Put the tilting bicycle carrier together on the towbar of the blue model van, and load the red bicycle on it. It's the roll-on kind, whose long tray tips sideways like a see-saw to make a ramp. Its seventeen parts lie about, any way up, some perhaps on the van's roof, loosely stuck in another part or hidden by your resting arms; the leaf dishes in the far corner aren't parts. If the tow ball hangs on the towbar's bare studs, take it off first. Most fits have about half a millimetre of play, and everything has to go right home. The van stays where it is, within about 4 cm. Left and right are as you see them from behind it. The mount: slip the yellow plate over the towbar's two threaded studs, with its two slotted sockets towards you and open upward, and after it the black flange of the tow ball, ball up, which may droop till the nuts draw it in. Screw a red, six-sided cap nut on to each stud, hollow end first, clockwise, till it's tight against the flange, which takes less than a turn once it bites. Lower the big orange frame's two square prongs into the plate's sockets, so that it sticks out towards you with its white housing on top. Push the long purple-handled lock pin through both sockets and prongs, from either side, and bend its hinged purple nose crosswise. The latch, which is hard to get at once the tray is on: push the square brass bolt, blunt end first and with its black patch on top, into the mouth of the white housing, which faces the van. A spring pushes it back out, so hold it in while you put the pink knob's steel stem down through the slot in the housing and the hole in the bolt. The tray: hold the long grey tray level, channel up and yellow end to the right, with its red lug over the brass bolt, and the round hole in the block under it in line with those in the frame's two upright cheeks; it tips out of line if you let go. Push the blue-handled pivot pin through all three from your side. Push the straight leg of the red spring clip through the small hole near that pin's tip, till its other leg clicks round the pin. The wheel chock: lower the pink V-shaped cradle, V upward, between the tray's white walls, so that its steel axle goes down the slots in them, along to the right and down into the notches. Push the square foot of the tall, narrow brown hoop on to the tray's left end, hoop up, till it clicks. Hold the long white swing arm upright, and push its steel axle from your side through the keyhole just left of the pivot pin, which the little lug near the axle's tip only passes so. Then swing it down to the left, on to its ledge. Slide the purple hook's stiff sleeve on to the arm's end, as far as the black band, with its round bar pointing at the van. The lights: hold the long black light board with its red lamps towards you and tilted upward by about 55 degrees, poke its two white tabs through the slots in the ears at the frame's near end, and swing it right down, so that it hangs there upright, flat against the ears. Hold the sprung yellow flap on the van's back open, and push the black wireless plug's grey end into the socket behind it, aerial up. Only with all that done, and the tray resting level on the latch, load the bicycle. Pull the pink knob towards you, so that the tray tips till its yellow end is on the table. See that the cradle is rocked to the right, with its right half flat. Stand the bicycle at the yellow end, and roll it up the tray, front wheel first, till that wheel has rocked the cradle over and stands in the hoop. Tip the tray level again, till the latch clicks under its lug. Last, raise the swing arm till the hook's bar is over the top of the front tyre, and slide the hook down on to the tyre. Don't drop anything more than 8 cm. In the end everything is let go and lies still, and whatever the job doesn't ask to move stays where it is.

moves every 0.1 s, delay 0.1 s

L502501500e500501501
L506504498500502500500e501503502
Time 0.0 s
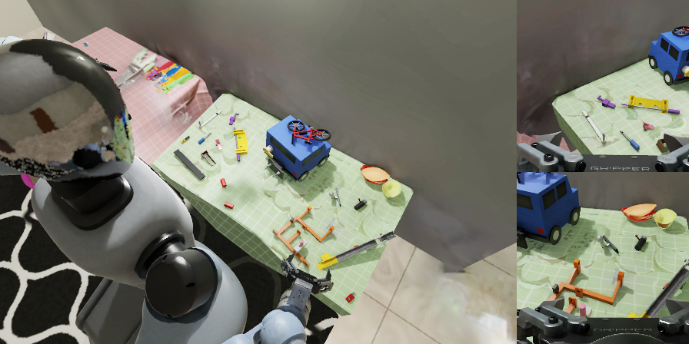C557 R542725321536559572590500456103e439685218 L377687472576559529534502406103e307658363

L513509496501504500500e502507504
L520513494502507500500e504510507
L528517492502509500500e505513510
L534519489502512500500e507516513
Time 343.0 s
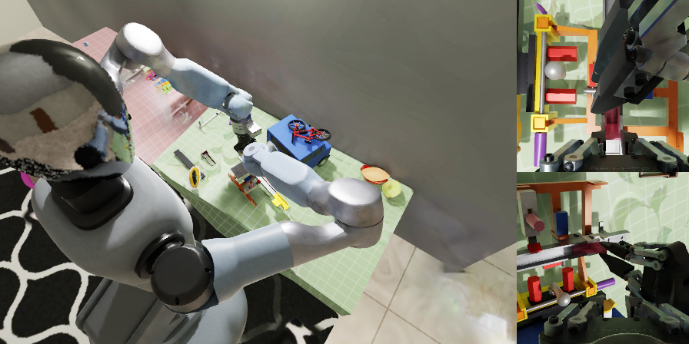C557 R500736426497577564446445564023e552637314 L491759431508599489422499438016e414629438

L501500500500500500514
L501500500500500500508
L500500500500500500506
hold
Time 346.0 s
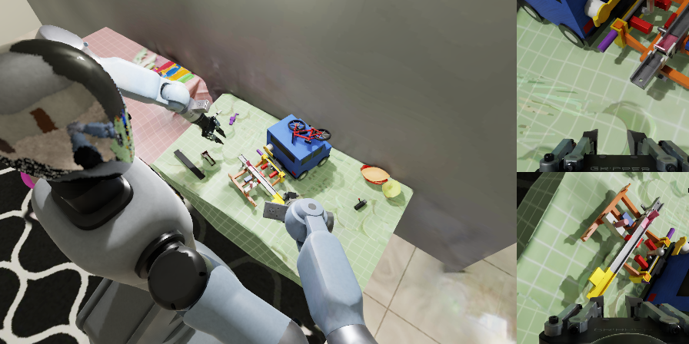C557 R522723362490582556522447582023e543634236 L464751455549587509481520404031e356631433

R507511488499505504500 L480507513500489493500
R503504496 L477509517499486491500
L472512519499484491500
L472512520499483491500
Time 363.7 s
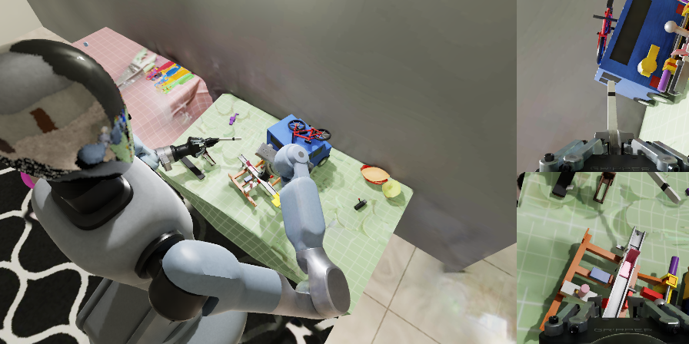C557 R503739407471585543551476583027e538691287 L463744449593502538510595470009e350663426

L514493474514509504492
L514493474514509504492e498500499
L514494473514509504492e498499499
L513494476514508504492
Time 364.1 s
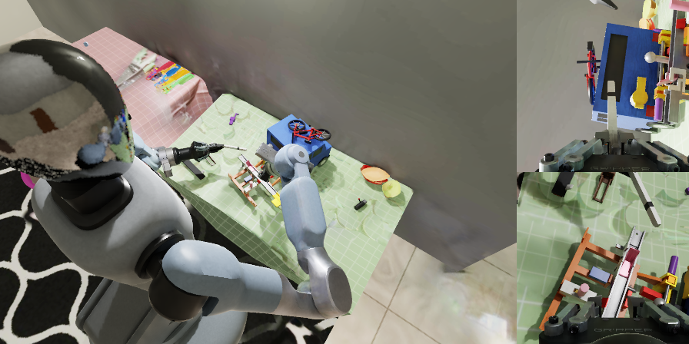C557 R503739407471586543551476583027e539690287 L469741438597501525502600491009e351663426

L515494476514509504492
L515494476515509504492
L509497486508505502492
L508499487506504502492
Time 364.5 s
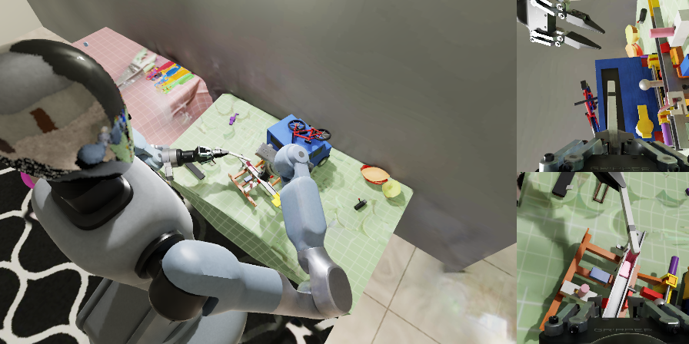C557 R502739407471585543551476583027e539690287 L474739429599502514497599510009e352661427

L510500484509506503492
L511498484508506502492
L507499491505503501492
L506501493504502501492
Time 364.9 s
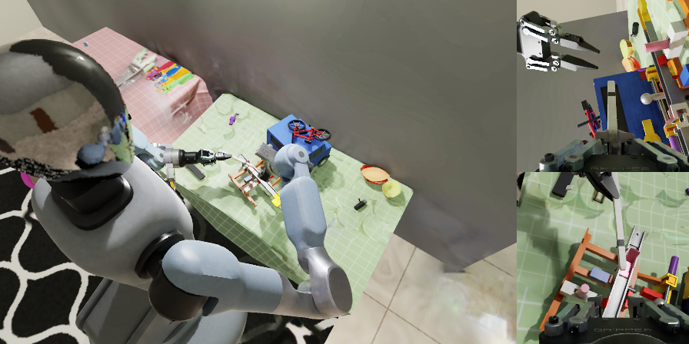C557 R503739407471585543551476583027e539690287 L477738425600504508495598521009e353661428

L507503492504503502492
L508503492504503502492
L506502494504503501492
L505502494503503501492
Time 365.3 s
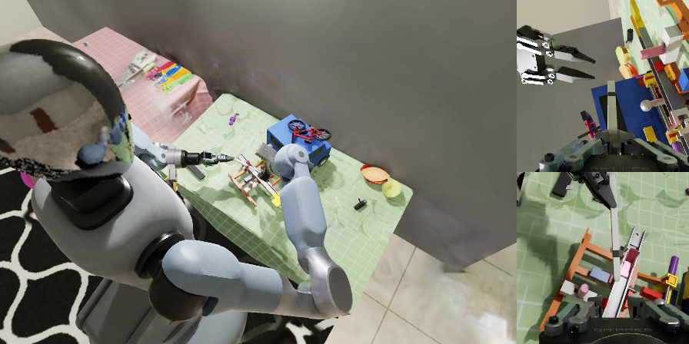C557 R503739407471585543551476583027e539690287 L480739422600505504494596527009e354661429

L505503496503502501492
L505502496503502501492
L505503496503502501492
L503502498
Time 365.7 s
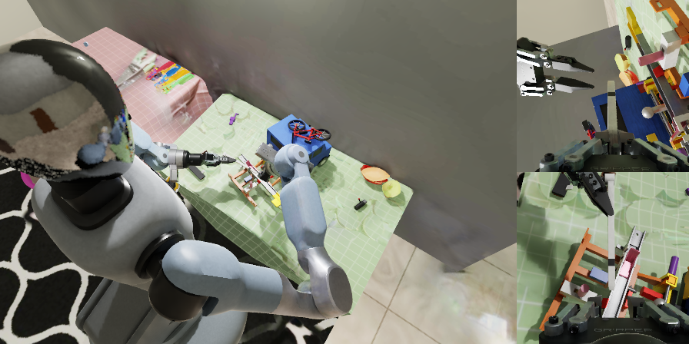C557 R503739407471585543551476583027e539690287 L481740420600506502493595532009e355661429

L501502499
hold
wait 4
R493505505501500501500
R487509508
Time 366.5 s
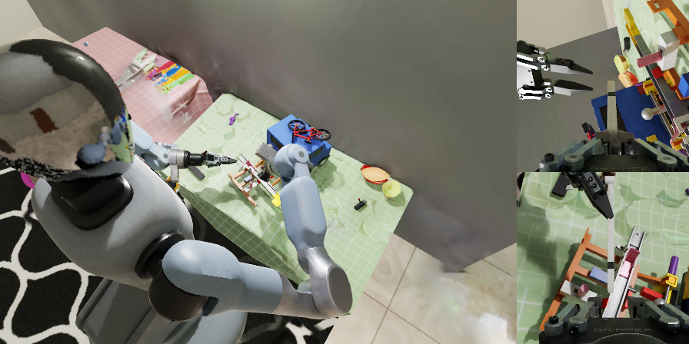C557 R502739408471585544551475582027e539690287 L482740420600507501493594532009e356661429

R485511507
R491510506
R495509505
R496509504
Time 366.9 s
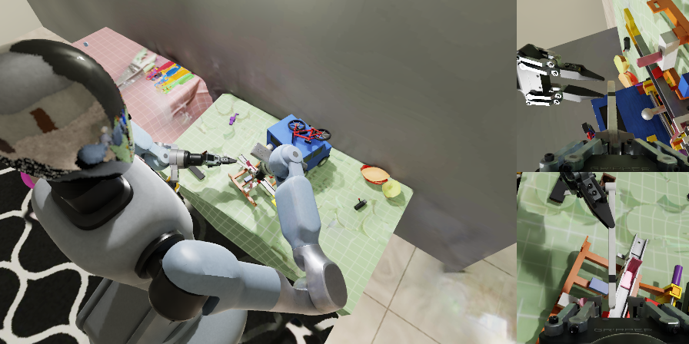C557 R498743410470585544551475582027e537693290 L482740420600507501493594532009e356661429

R497506503e492509501
R497505502e492509500
R497504502
R498505503
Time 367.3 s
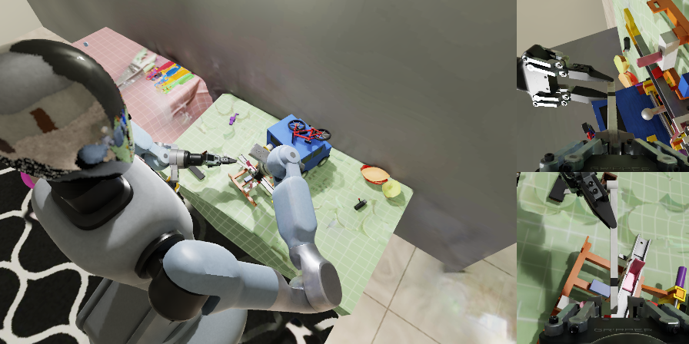C557 R497745412470585544551476583027e535695291 L482740420600507501493594532009e356661429

R499505503
R498506503
R498505501
R498502500e494506499
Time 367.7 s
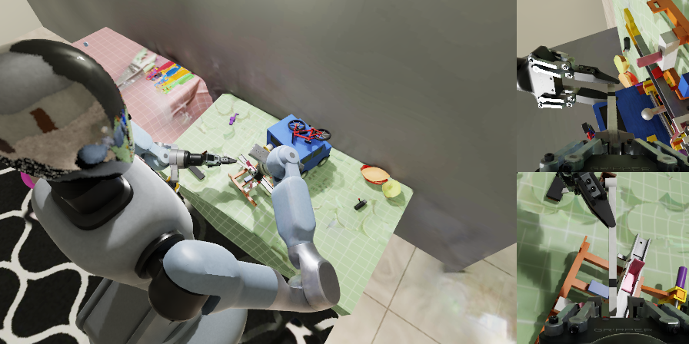C557 R496747412470585544551475582027e534696291 L482740420600507501493594532009e356661429

Re495506498
hold
hold
R500500501501500500473
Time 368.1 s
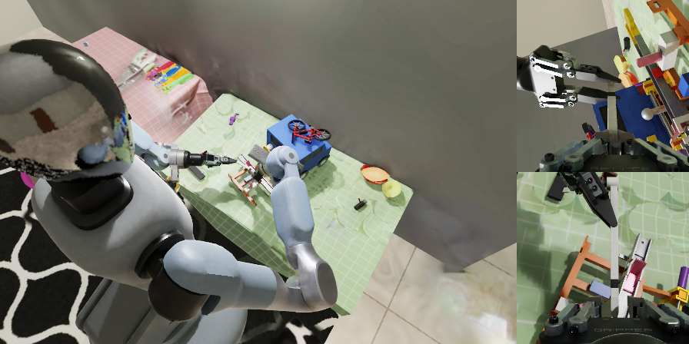C557 R496747412470585544551476582027e533697291 L482740420600507501493594532009e356661429

R500500500501500500473
R500500500500500500484
R499499501500500500493
R500499500500500500493
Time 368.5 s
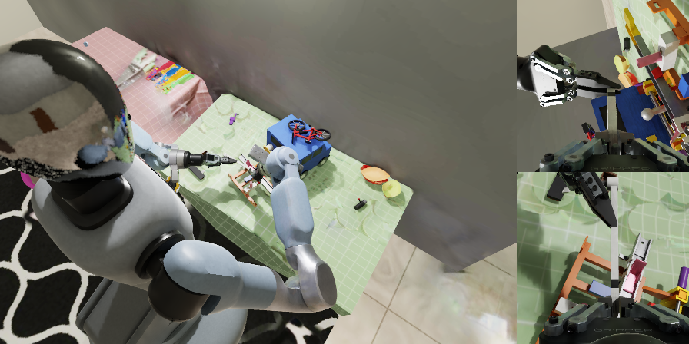C557 R496747412470585544551475582008e532697291 L482740420600507501493594532009e356661429

R500500500501500500493
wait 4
L500500500500500500514
L500500500500500500512
L500500500500500500509
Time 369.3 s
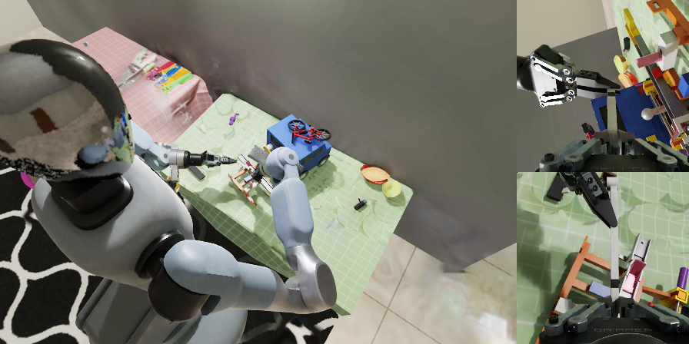C557 R496747412470584545551474582008e532697291 L482740420600507501493594532018e356661429

hold
hold
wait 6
L490499500
L480498500
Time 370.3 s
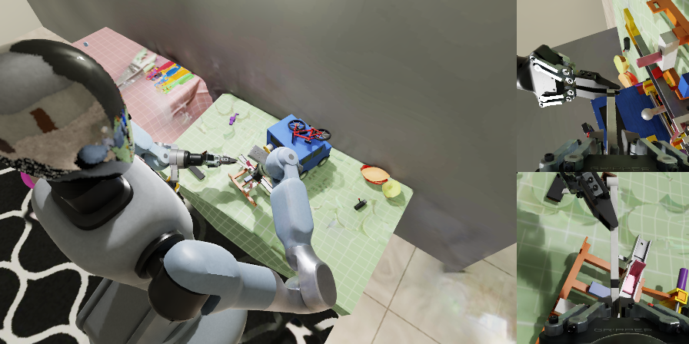C557 R496747412470584545551474582008e532697291 L481740420600506501494594533019e354660429

L474499499
L475500498
R501498497504496494493 L484503506502500507500
R502496494509492489493 L492506515504500514500
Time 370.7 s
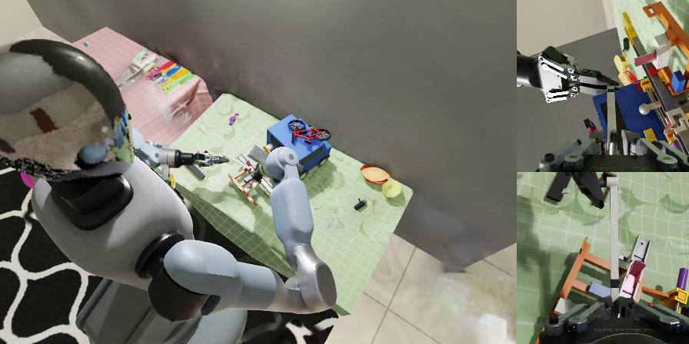C557 R498747412474584548547468582008e532698288 L471742421599515501486593534019e349655427

R498495492511490488493e498503476 L500504521505500515500
R496495490511490488493e496504475 L502508524506500516500
R495496490510491488492 L504509528507499516500
R495496490510491487491 L504510530507498515500
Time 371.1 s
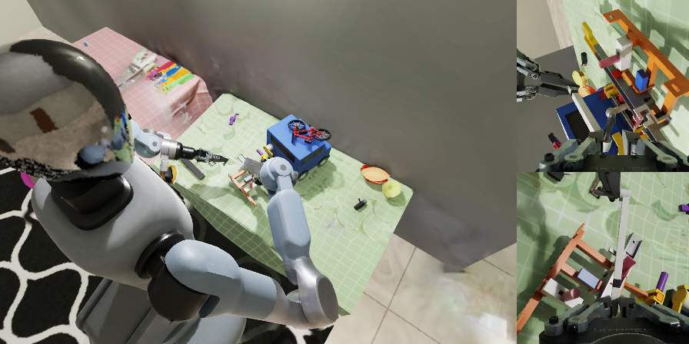C557 R499744411483579558531448580010e532697280 L473746426594535500468586540021e346649427

R493497493510491488490 L504513528508498515500
R492497494510492488490 L505515528508498516500
R493497496510492487490 L504507521505498509500
R490496497510491488490 L502498514503498502500
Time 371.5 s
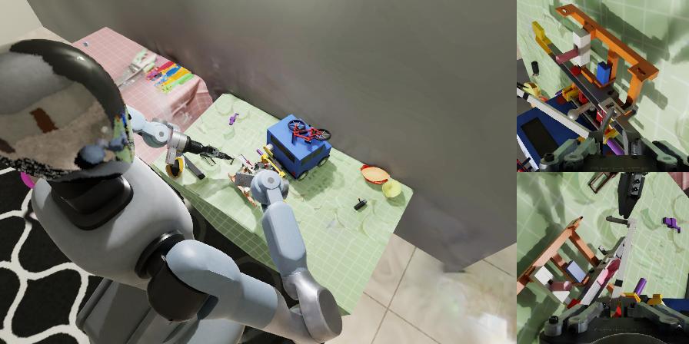C557 R499742410490572569510432572008e533696273 L474751434585552505452574547021e347647428

R488493500511491488493 L500499502
R490494499511492487493
R488496499511491488493
R488496499510490488493
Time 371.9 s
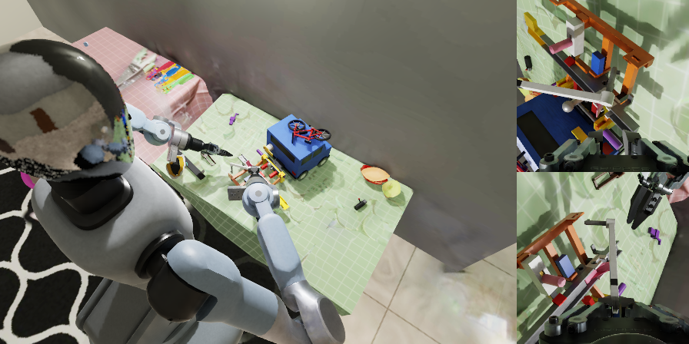C557 R495739411494559581485419557008e533694266 L474751435585553505451574547021e347646428

R490496499510491487493
R490495500510491487493e498499490
R489497499509490488493
R491497499509490488493
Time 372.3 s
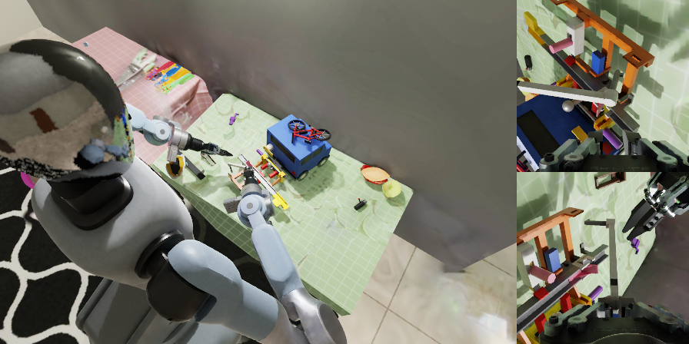C557 R492736412492547588462417541008e534692263 L474751435585553505451574547021e347646428

R493499499509490487493
R493499500509490487493
R493499501508490488493
R494498501508490488493
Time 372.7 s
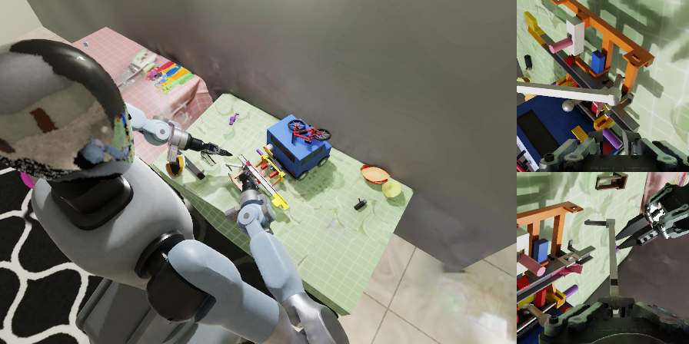C557 R489735412487537592444421524008e535691261 L474751435585553505451574547021e347646428

R495498502509490487493
R495499502508489487493
R495499502508489487493
R496498502508489487493
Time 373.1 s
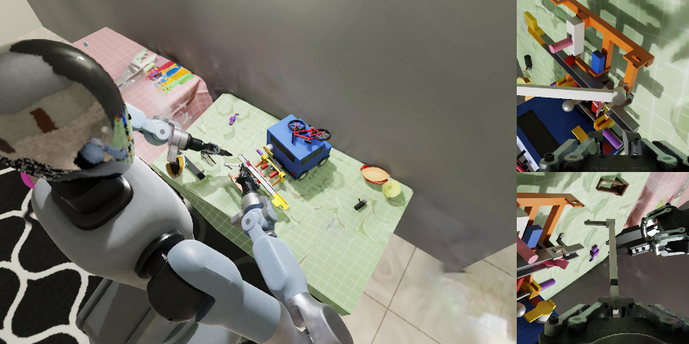C557 R486733413477527594426433501008e537688262 L474751435585553505451574547021e347646428

R495499502507489487493
R496498503508489487493
R496499503508489487493
R496500503507489487493
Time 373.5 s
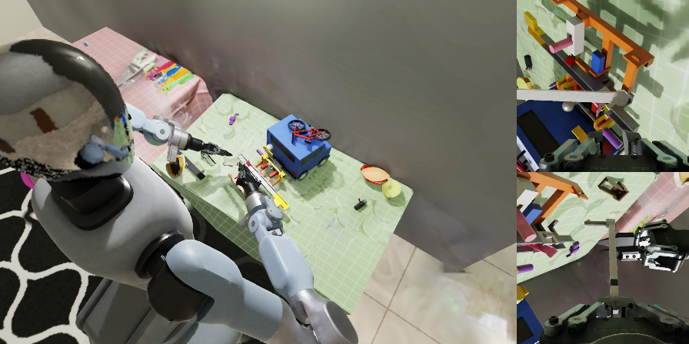C557 R484732414467522592417447483008e539686264 L474751435585553505451574547021e347646428

R495498504507489487493
R495499504507488487493
R495501504507488487493
R497502505507489486493
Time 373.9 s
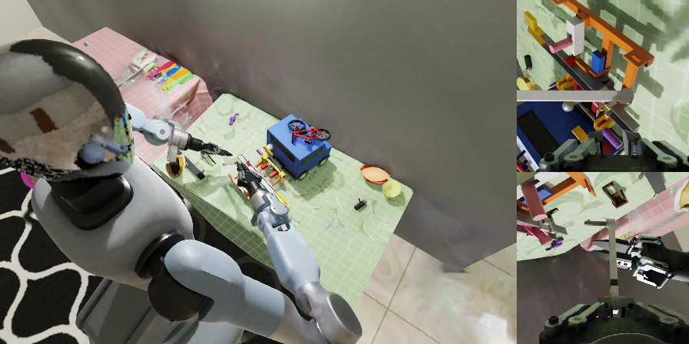C557 R482731415455520587413466463008e541685268 L474751435585553505451574547021e347646428

R496503505506489486493
R496503505506488487493
R496504505506488487493e503499514
R497506505505489486493e503499515
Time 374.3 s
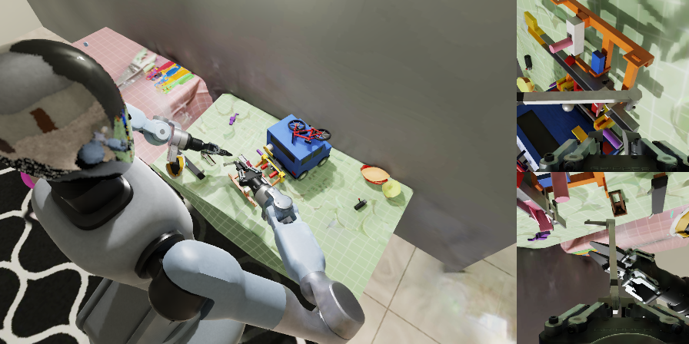C557 R479733416444522580417488445008e543683273 L474751435585553505451574547021e347646428

R502503506503493492493
R506499507501498497493
R506501506
R504500505
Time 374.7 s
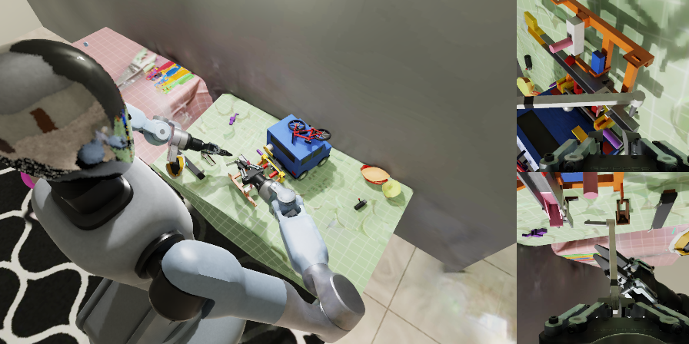C557 R481733419441524577420495441008e544683277 L474751435585553505451574547021e347646428

R504500504501499499493
R505499505
R505499506
R503499504
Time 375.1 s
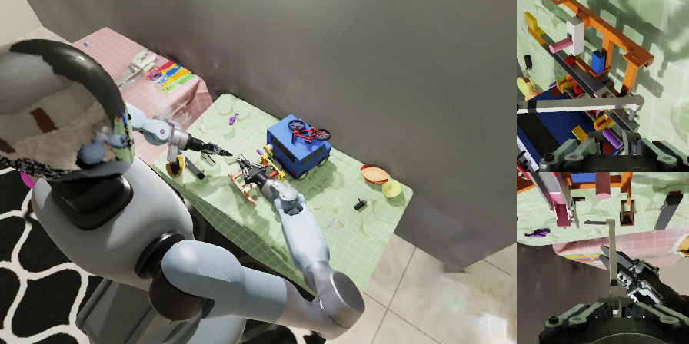C557 R482734420441525577420496440008e544683278 L474751435585553505451574547021e347646428

R501499502
R500498501
R499498501
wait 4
R499500500498499498493
R499500499496499497493
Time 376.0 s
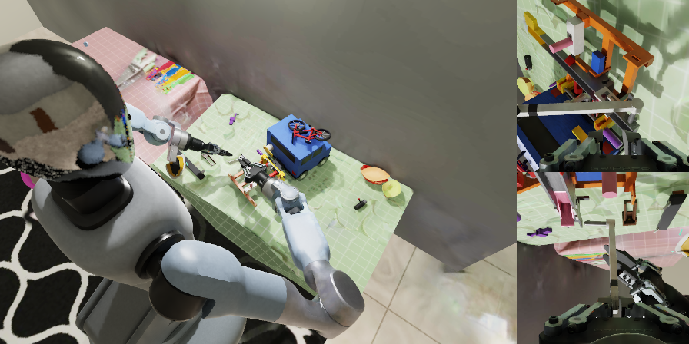C557 R483734420441526576420496440008e544682279 L474751435585553505451574547021e347646428

R498499498494499495493
R497501496492498493493
R496498497491498491493
R497498497489498491493
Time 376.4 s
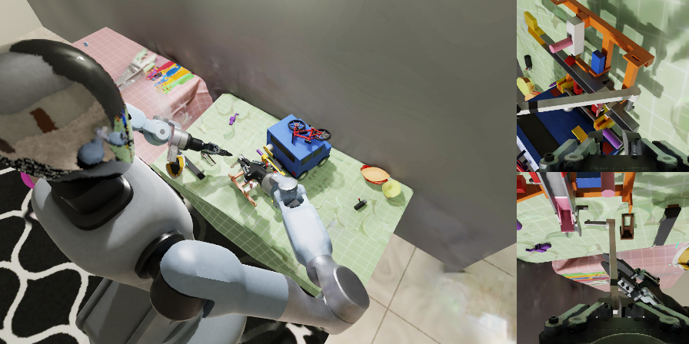C557 R482734420443540572421497439008e547678282 L474751435585553505451574547021e347646428

R496498497489497491493
R497498499490497491493
R498499499489498491493
R500499500489498490493
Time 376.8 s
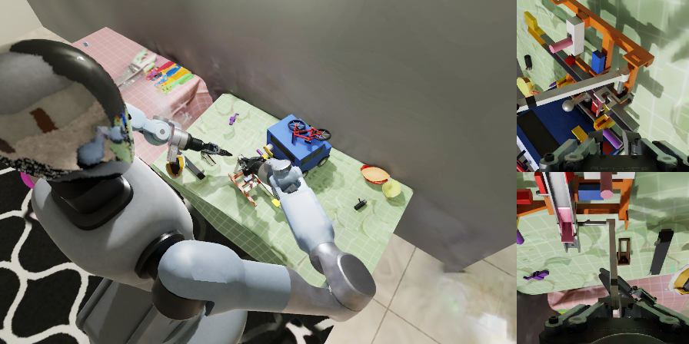C557 R482735419448559561422496438008e549673288 L474751435585553505451574547021e347646428

R500498501491498491493
R501499501491498493493
R501501500493498494493
R503500501495499495493e505479518
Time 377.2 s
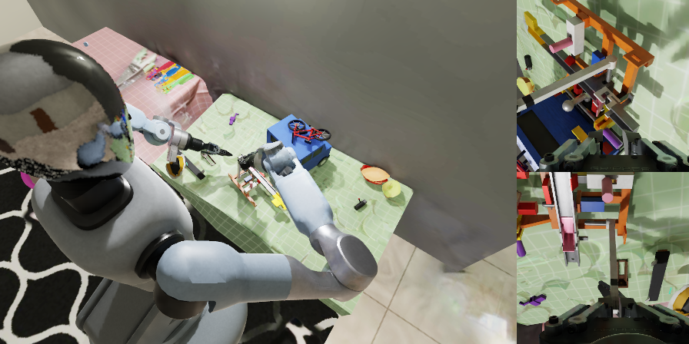C557 R482734420454572552424497436008e551668296 L474751435585553505451574547021e347646428

R503502499497500498493e505482510
R504502500
R502504499
R502502499
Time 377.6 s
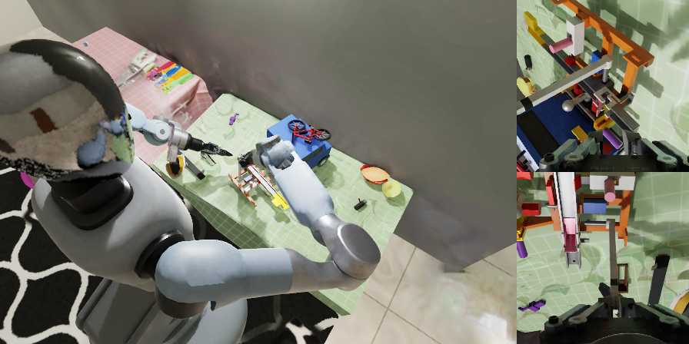C557 R482734420455574550424497435008e552663299 L474751435585553505451574547021e347646428

R501502499
R501502499
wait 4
R501501500
R502501500
R503501502e503488505
R504501503e503484507
R505500503
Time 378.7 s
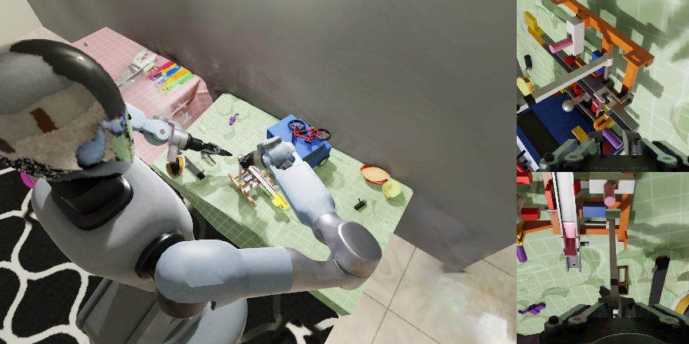C557 R484735420455574550423496436008e552661300 L474751435585553505451574547021e347646428

R502500503
R500499503
R500497502e502487507
R501497502e503484507
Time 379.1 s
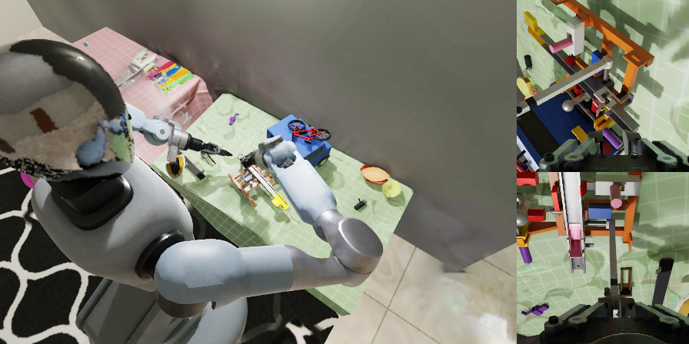C557 R484735420454574550423496436008e553659301 L474751435585553505451574547021e347646428

R503498501
R502500500
R501501500
R501501502e501491506
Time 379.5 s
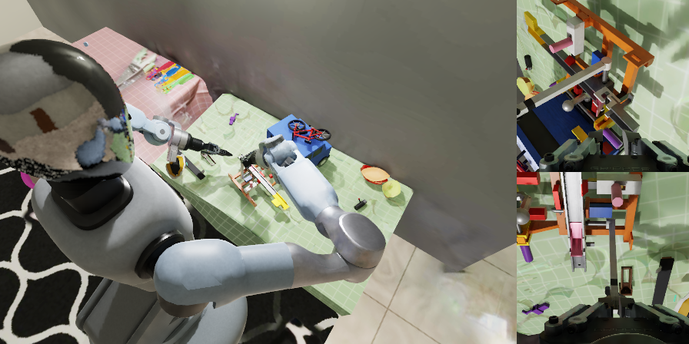C557 R485735420455574550423497436007e553655302 L474751435585553505451574547021e347646428

R501501503e501488508
R502499503
R502498503
R503498502
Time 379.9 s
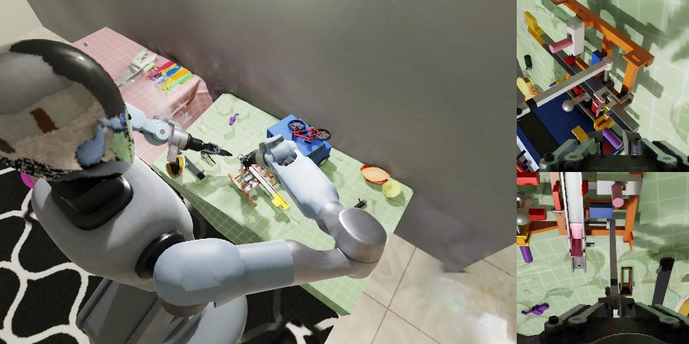C557 R485735421455574550424496436007e554652303 L474751435585553505451574547021e347646428

R503498502
R503499502e501490505
R503500502e501489505
R503500502
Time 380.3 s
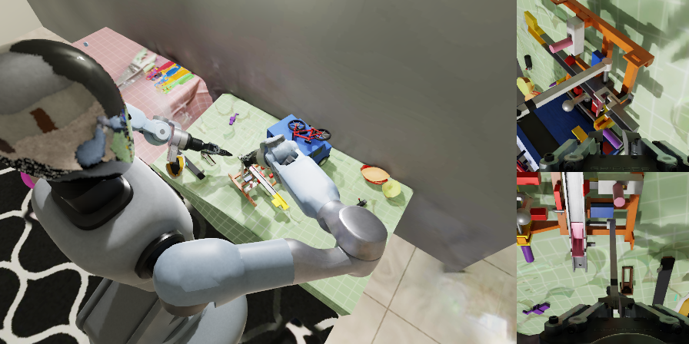C557 R485735421454574550424496436007e554651304 L474751435585553505451574547021e347646428

R503500503
R503500503
R503500503
R503500503
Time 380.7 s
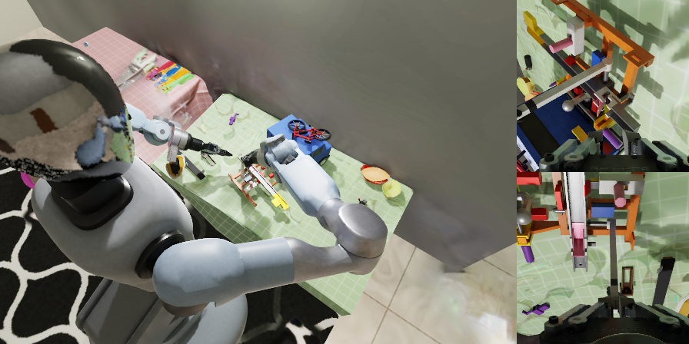C557 R485735421454574549424496435007e554650305 L474751435585553505451574547021e347646428

R503499502
R503499502
R502499502
R502500502
R502500502
R502500502
R502500501
hold
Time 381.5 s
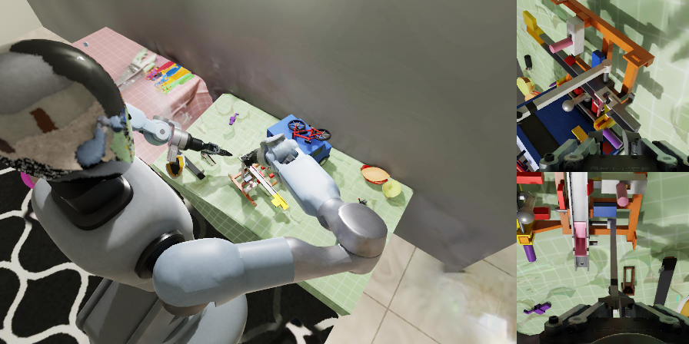C557 R487735422456574551423498436007e554650305 L474751435585553505451574547021e347646428

R497500498
R497500498
R500500500
R502500502
R506500505500501499493
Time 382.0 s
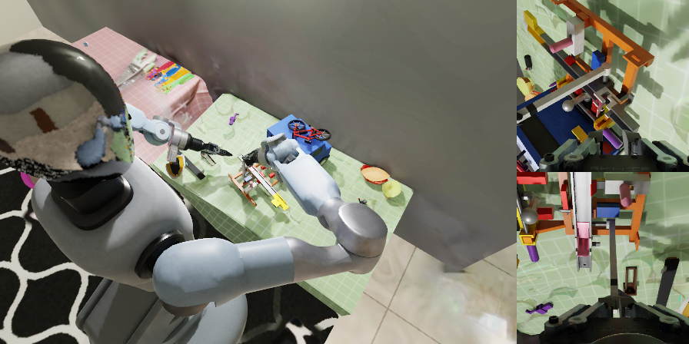C557 R487735422455574550424497435007e554649305 L474751435585553505451574547021e347646428

R507500506
R504500504
R504500504e500493504
R506500505500501499493e500492505
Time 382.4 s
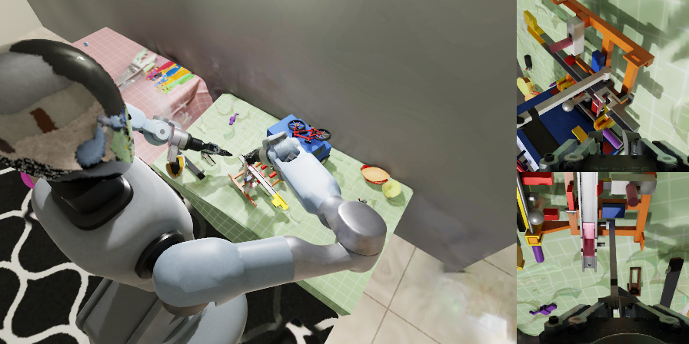C557 R488735423455574550423497436007e554649306 L474751435585553505451574547021e347646428

R507500505
R508500505
R509500506501502499493
R509501506
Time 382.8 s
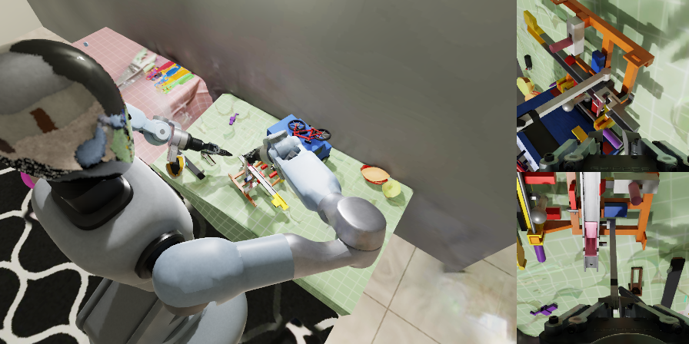C557 R489735424456575550423497436007e553647307 L474751435585553505451574547021e347646428

R508501505
R504500502e500496502
R502500501e500496502
R502500501
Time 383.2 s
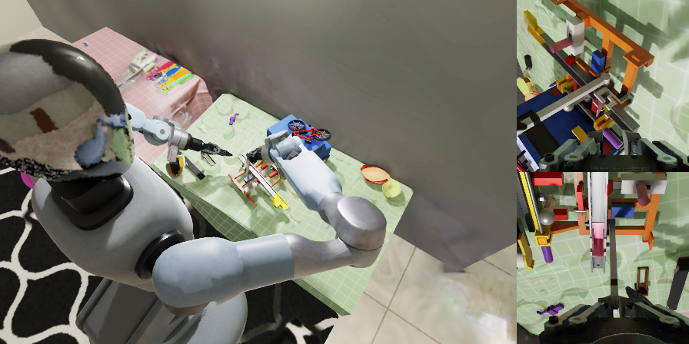C557 R490735425457574551422498437007e553647307 L474751435585553505451574547021e347646428

hold
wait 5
R500500503500501500505 L492498504492497502500
R499500505 L484496509485494504500
R496500508 L482492514485493505500
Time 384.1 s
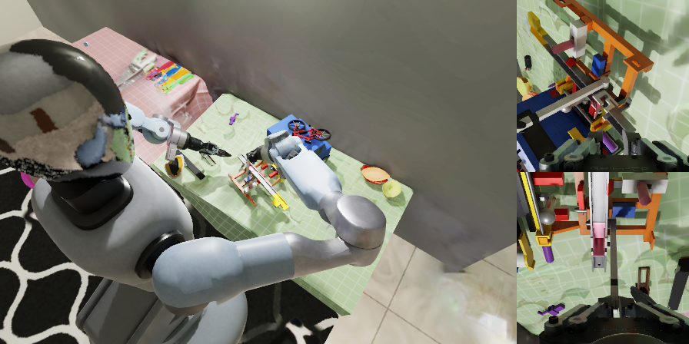C557 R490735427458575551422498438008e553647309 L470751436582557502446577532021e344644426

R494501510 L483492514485493505500
R490502512 L484491515484493505500
R489503514 L483492515484493505500
R487504515500500501500 L483492516485493505500
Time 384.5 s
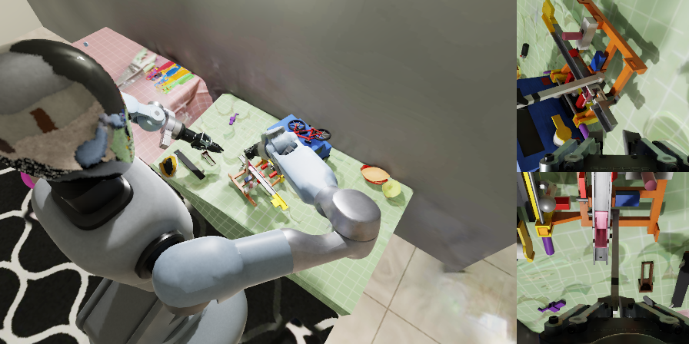C557 R487735431458575551422499438008e551648314 L463748440578562495438578510021e340641423

R487506515 L482493515484493505500
R487507515501500501500 L483492515484493505500
R487509515 L482493516485493505500
R486511514e491504517 L482492516485493505500
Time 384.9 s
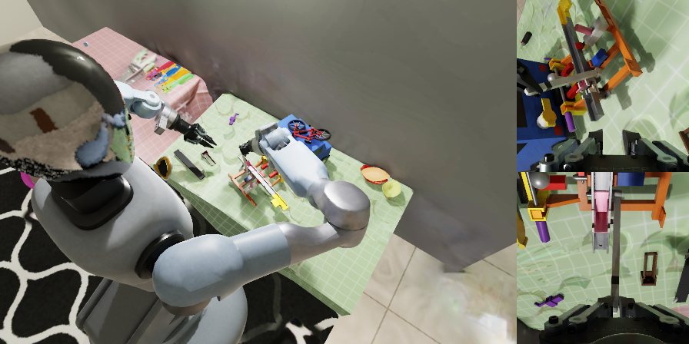C557 R482738438457574552422499438008e548650320 L456746443574566486432572484021e337640422

R487512513500500501500e491505517 L482493516484492506500
R488513512 L483493516484492505500
R488514512500500502500 L482493515485493505500
R488516511 L481494515485493505500
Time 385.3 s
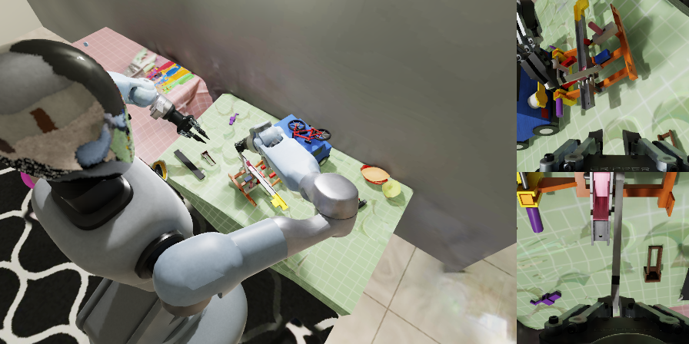C557 R477742444457573553422498438008e544654327 L448743448570568477430559460021e337639421

R489517510 L482493515484493505500
R489518508501500501500 L482494515484493506500
R490519508 L482495515485493506500
R490521506 L489498510492496503500
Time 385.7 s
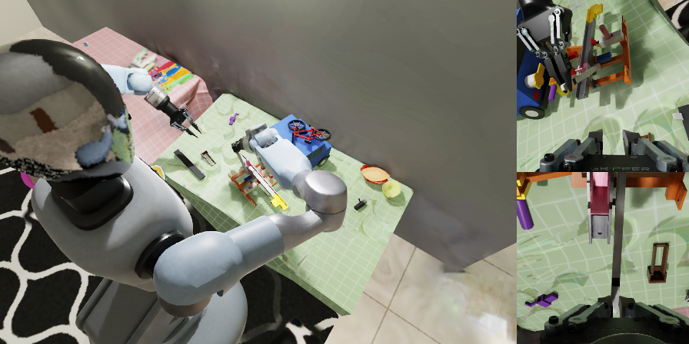C557 R473749448456572554421499438008e540658331 L440740452567566468431541440021e338639422

R492521505 L496501506
R492522504
R493522503500499501500e490519503
R495515500e494516499
